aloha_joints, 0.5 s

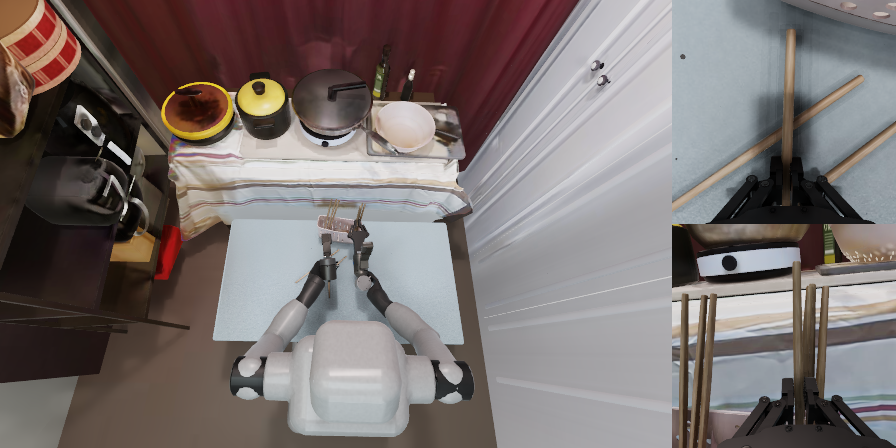R joints 21 7 -57 -51 23 -40 -37, 564 -56 194, 99 8 14, 9 -99 -8, 9. L joints -14 2 35 -71 -62 44 55, 429 65 11, 33 2 -94, 8 -100 1, 6. Camera 55 46 1390, 38 -1 -92, 2 -100 2
[-0.252, 0.034, 0.610, -1.246, -1.085, 0.769, 0.968, 0.08, 0.365, 0.121, -0.998, -0.887, 0.409, -0.698, -0.646, 0.12]

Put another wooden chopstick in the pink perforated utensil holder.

[-0.264, 0.057, 0.648, -1.265, -1.143, 0.765, 1.007, 0.00, 0.348, 0.182, -0.998, -1.046, 0.402, -0.606, -0.685, 0.37]
